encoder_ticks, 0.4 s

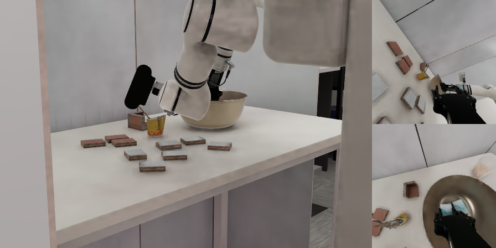R joints 48 100 -124 -59 40 58 54, 478 -194 59, 39 1 -92, -18 -98 -9, 40. L joints 2 -114 -50 -61 6 -38 94, 365 33 138, 73 -68 -12, -20 -37 91, 61. Camera -524 913 326, 68 -70 -21, -72 -70 0
2597,3190,632,1380,2501,2705,2662,40,2073,747,1477,1355,2116,1619,3120,61

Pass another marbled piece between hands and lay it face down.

2462,3094,903,1236,2802,2820,2705,34,2050,696,1489,1517,2093,1381,3009,63
